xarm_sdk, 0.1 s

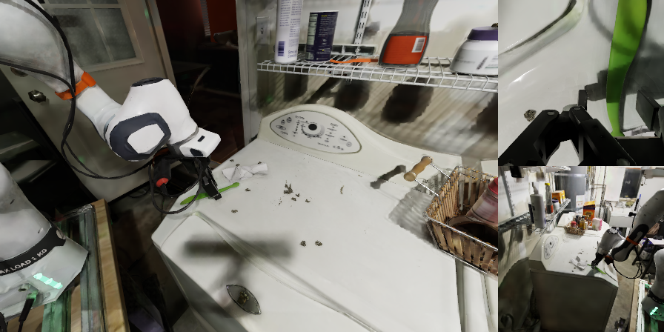R 444 -90 16, 25 -7 -97, 26 96 0, 53. Camera 284 -527 444, 44 67 -60, 82 -57 -4
arm.set_servo_cartesian([443.6, -89.6, 16.2, -179.8, 15.0, 164.7])
arm.set_gripper_position(506)

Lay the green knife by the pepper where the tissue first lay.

arm.set_servo_cartesian([443.7, -89.2, 14.3, -179.7, 15.0, 164.9])
arm.set_gripper_position(117)
